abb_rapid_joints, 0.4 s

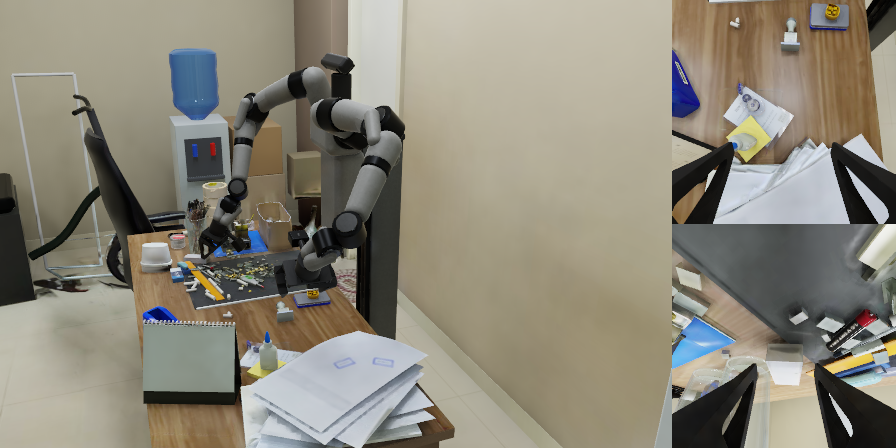R joints -64 41 -112 -90 -42 25 -37, 424 -248 39, 36 -24 -90, 56 83 0, 53. L joints -30 97 -58 -76 29 -52 -66, 292 461 207, 1 -57 -82, -100 1 -1, 89. Torso joints 689. Base. Camera 639 1713 847, -31 -89 -34, -95 33 0
T_ROB_R: MoveAbsJ [-63.7,41.4,-112.4,-90.1,-42.1,24.9,-36.6], vmax, fine, tool0;
T_ROB_R: g_MoveTo 52.6;
T_ROB_L: MoveAbsJ [-29.9,97.4,-57.8,-76.5,29.1,-52.4,-65.7], vmax, fine, tool0;
T_ROB_L: g_MoveTo 89.1;
Set_torso [688.6];
Set_base [0.0,0.0,0.0];

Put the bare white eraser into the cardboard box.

T_ROB_R: MoveAbsJ [-62.0,40.5,-111.6,-87.5,-42.3,24.4,-35.8], vmax, fine, tool0;
T_ROB_R: g_MoveTo 53.7;
T_ROB_L: g_MoveTo 90.0;
Set_base [-0.3,0.0,0.0];
